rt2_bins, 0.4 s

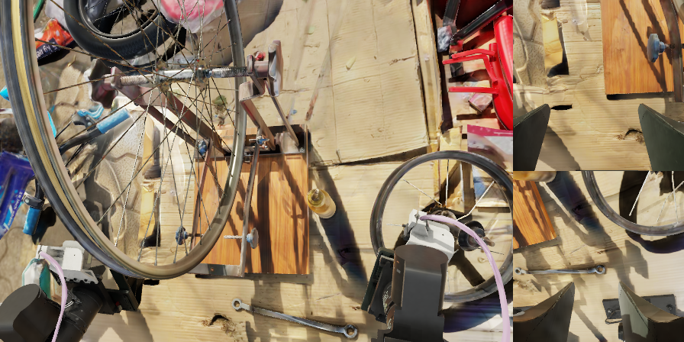R 262 -226 249, 41 7 -91, -24 -95 -18, 43. L 262 260 275, 74 0 -68, -2 -100 -2, 87. Camera 304 -209 958, 20 29 -94, 5 -96 -28

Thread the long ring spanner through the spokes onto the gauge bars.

0 117 157 104 160 153 86 131 119 121 124 128 73 128 0
